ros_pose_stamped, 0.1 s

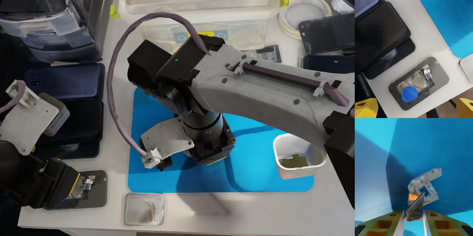R 263 55 15, 0 -1 -100, 90 43 0, 16. L 195 274 126, 35 -20 -92, -49 -87 0, 70. Camera -1 -2 702, 41 15 -90, 6 -99 -13
right_pose: {position: {x: 0.2632, y: 0.0555, z: 0.0147}, orientation: {x: 0.535, y: 0.845, z: -0.002, w: 0.003}}
right_gripper: {position: 0.0161}
left_pose: {position: {x: 0.1946, y: 0.2740, z: 0.1262}, orientation: {x: 0.947, y: -0.248, z: 0.199, w: 0.051}}
left_gripper: {position: 0.0696}

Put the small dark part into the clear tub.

right_pose: {position: {x: 0.2638, y: 0.0545, z: 0.0127}, orientation: {x: 0.536, y: 0.844, z: -0.002, w: 0.003}}
right_gripper: {position: 0.0122}
left_pose: {position: {x: 0.1992, y: 0.2716, z: 0.1357}, orientation: {x: 0.943, y: -0.251, z: 0.210, w: 0.057}}
left_gripper: {position: 0.0700}
